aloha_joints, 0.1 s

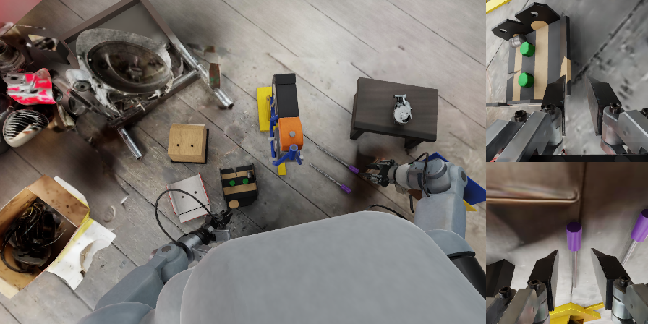R joints -82 70 62 78 149 0 68, 260 -436 57, 36 33 -87, -67 74 0, 30. L joints 77 -48 21 -89 36 -3 2, 220 51 47, 41 -62 -67, -83 4 -55, 17. Camera 102 32 1203, 24 -5 -97, -22 -98 0
[1.348, -0.836, 0.369, -1.557, 0.622, -0.051, 0.036, 0.17, -1.438, 1.228, 1.090, 1.359, 2.598, 0.001, 1.190, 0.30]

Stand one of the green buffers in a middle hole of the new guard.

[1.305, -0.857, 0.345, -1.668, 0.523, 0.114, 0.264, 0.24, -1.440, 1.231, 1.095, 1.363, 2.595, 0.000, 1.193, 0.30]
